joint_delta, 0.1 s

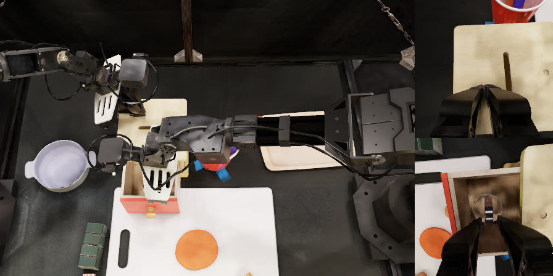R joints -9 30 -13 2 60 -7, 65 59 88, 0 22 -98, 100 -3 0, 22. L joints 39 2 27 -36 38 67, 211 94 121, -2 -58 -81, -100 5 0, 0. Camera -219 -29 866, 44 -2 -90, -2 -100 2

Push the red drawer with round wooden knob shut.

R519452465464546580516 L501506500507505497500
